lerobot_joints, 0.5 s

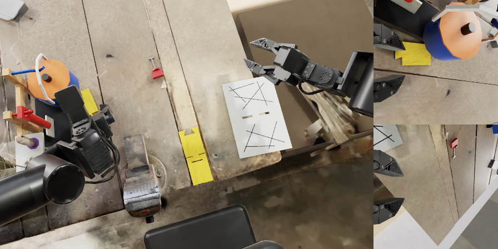R joints -122 -68 152 -108 -61 -2 -4, 553 -264 101, 71 41 -57, 68 -61 41, 41. L joints -107 49 -134 -121 131 -16 59, 512 204 56, 60 11 -79, 17 -98 0, 48. Camera 206 16 890, 24 -6 -97, -26 -97 0
{"right_j1.pos": -122.4, "right_j2.pos": -68.2, "right_j3.pos": 151.9, "right_j4.pos": -108.0, "right_j5.pos": -61.3, "right_j6.pos": -1.9, "right_j7.pos": -4.1, "right_grip.pos": 40, "left_j1.pos": -107.2, "left_j2.pos": 49.2, "left_j3.pos": -134.3, "left_j4.pos": -121.5, "left_j5.pos": 130.7, "left_j6.pos": -15.9, "left_j7.pos": 59.4, "left_grip.pos": 47}

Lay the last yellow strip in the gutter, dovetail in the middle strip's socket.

{"right_j1.pos": -122.4, "right_j2.pos": -68.2, "right_j3.pos": 151.9, "right_j4.pos": -108.0, "right_j5.pos": -61.3, "right_j6.pos": -1.9, "right_j7.pos": -4.1, "right_grip.pos": 38, "left_j1.pos": -107.3, "left_j2.pos": 50.9, "left_j3.pos": -135.5, "left_j4.pos": -121.0, "left_j5.pos": 129.4, "left_j6.pos": -15.7, "left_j7.pos": 58.6, "left_grip.pos": 46}
